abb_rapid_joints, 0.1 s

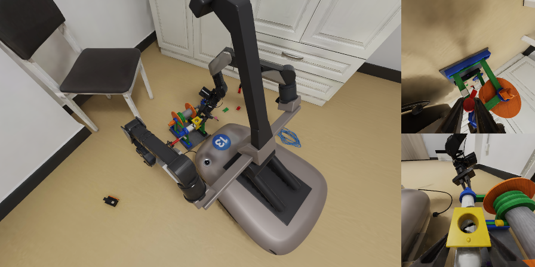R joints 30 149 -59 -52 28 -56, 277 -10 195, 6 76 -65, 100 -7 0, 44. L joints 3 163 -57 -68 -64 -81, 291 204 148, 20 -88 -44, 86 -6 50, 16. Camera -182 429 1061, 38 -38 -85, -71 -71 0
T_ROB_R: MoveAbsJ [30.1,149.0,-58.8,-52.4,28.4,-55.8], vmax, fine, tool0;
T_ROB_R: g_MoveTo 44.0;
T_ROB_L: MoveAbsJ [3.1,162.8,-57.2,-67.6,-63.7,-81.2], vmax, fine, tool0;
T_ROB_L: g_MoveTo 15.9;

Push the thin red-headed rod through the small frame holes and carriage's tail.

T_ROB_R: g_MoveTo 0.0;
T_ROB_L: MoveAbsJ [1.8,163.3,-57.0,-69.6,-62.9,-82.8], vmax, fine, tool0;
T_ROB_L: g_MoveTo 0.0;
